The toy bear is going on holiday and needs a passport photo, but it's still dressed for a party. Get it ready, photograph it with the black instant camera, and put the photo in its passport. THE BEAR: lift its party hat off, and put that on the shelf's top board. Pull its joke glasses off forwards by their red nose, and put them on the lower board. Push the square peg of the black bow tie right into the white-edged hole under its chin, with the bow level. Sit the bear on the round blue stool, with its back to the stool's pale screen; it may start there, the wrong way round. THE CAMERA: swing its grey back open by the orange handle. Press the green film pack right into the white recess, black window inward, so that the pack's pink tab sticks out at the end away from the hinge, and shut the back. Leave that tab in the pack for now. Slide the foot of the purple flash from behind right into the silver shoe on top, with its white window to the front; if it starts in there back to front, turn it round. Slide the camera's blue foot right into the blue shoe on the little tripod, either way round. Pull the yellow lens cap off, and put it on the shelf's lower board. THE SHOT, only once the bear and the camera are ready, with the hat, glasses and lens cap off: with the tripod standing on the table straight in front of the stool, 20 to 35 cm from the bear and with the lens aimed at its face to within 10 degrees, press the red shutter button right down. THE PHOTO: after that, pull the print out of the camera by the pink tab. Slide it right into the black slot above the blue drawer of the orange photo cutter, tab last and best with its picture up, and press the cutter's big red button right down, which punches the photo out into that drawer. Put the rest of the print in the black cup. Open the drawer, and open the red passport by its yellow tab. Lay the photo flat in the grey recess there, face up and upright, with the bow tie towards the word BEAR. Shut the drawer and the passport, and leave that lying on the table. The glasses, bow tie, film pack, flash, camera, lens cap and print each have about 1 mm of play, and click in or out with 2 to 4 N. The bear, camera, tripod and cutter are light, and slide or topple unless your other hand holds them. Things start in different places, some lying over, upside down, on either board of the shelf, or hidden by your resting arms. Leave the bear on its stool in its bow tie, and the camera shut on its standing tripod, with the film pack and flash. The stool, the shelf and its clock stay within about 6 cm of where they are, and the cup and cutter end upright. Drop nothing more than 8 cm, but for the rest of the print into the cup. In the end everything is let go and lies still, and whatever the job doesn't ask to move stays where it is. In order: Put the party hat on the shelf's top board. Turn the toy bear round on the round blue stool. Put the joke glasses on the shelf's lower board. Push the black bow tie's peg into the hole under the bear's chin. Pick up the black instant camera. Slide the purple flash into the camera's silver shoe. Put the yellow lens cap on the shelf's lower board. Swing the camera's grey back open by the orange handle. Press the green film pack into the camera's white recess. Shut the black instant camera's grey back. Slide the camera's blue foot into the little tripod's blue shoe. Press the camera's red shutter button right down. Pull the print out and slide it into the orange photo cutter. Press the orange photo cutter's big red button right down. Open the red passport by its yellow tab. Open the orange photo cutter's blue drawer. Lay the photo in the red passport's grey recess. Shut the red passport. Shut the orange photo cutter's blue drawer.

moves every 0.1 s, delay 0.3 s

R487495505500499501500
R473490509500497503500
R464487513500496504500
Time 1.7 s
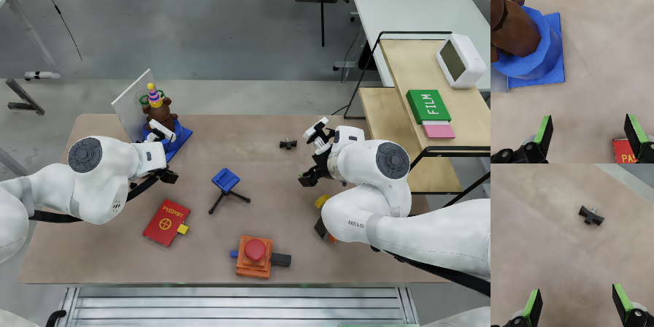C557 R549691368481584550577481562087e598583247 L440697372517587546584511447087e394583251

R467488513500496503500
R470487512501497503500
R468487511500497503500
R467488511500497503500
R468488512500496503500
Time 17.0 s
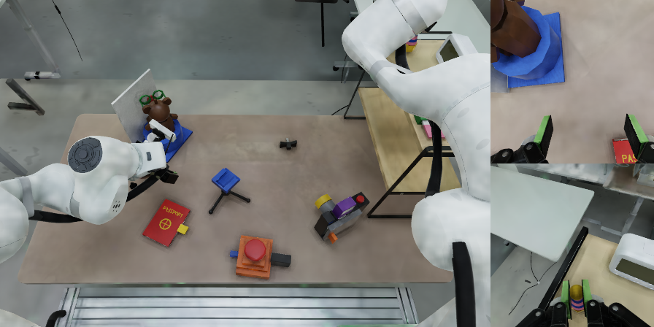C557 R612617429568564537549498413018e583593286 L440697372517587546584511447087e394583251

R499502500
R499502500
R499502500
hold
hold
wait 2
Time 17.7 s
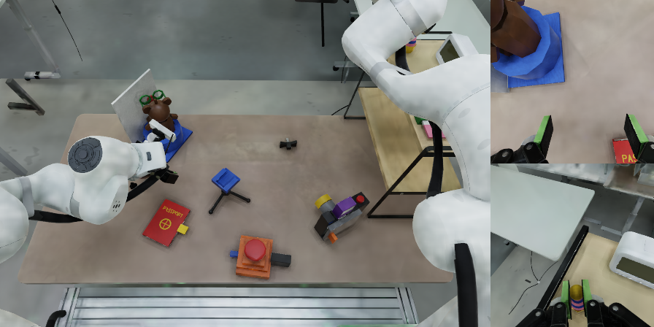C557 R612618429567564537549498413018e584593286 L440697372517587546584511447087e394583251

hold
R500500500500500500526 L499490510499492499500
R500500500500500500526 L497481519499484498500
R500500500500500500525 L497475525499482499500
R500500500500500500517 L498477523498482499500
R500500500500500500509 L498478523498482499500
L498477524498482499500
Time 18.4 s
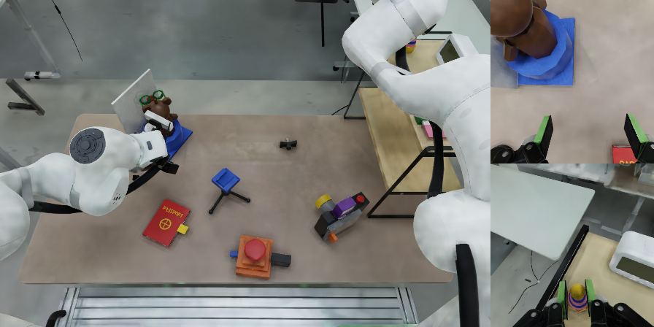C557 R612618429567564537549498413035e584592286 L439690378511587548593508463087e396584251

R492492496 L498477524499481499500
R485485492 L497478523499481499500
R480480487 L497477523498482499500
R482482488 L498477523498482498500
R491491494 L498477525498481498500
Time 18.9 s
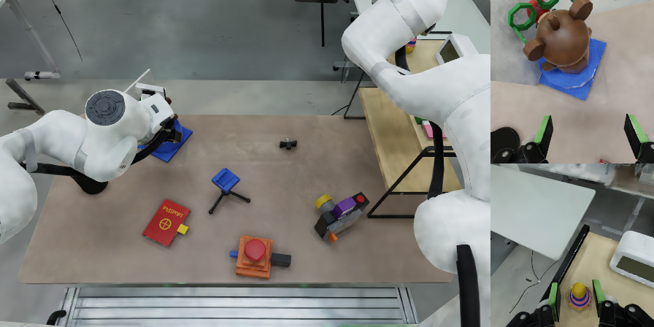C557 R609615428567564537550499413044e583592285 L438678390498588547600504496087e401584255

R498498498 L498477524499481499500
R502501500 L498478522498483499500
L498482518499486499500
L498486514499489499500
L499493508499494500500
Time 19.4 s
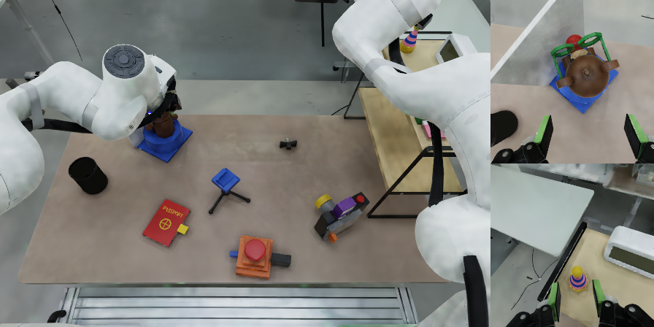C557 R605610425567564537549498413044e583592284 L437666401487590542596500529087e402585264

L499493506499495500500
L499493507500494500500
L499492508500494500500
L500494506499495500500
L500495505499496500500
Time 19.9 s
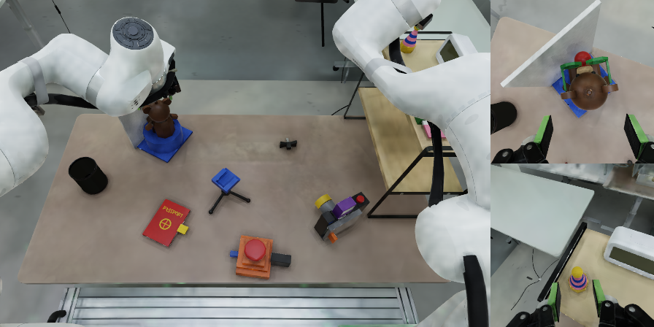C557 R604610425567564537550498413044e583592284 L436661406482590539591499542087e403586271

L500494505500496500500
L500494506500496500500
L500495505499496500500
L500498503
hold
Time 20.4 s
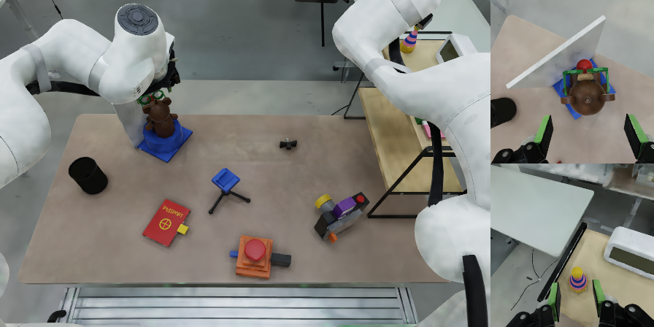C557 R605610425567564537549498413044e583592284 L436658409480591537587499549087e403587274

hold
hold
hold
L499507502501500500460
L498514505501500500460
L498513505500500500460
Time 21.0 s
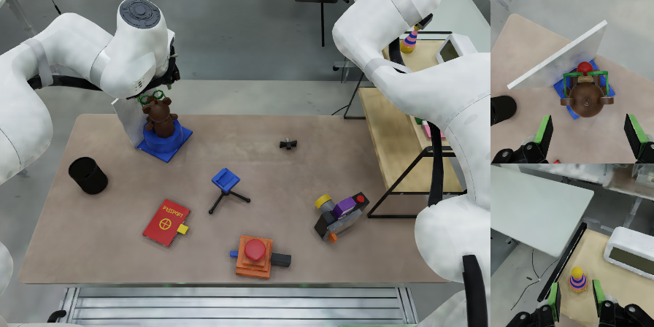C557 R605610425567564537549498413044e583592284 L436658410479591536586500551087e403588276

L497510506500500500460
L497506505500500500467
L497509504500500500476
L499508503500500500486
L499505503500500500495
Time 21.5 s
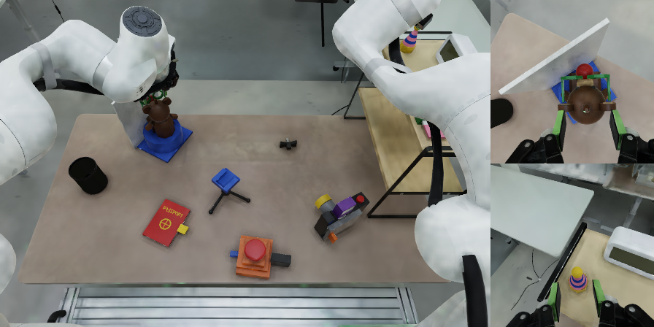C557 R605610425567564537549498413044e583592284 L435663412479591536586500551047e403588278

L499504503
L498507504
L498508505
L498505503
L499502501
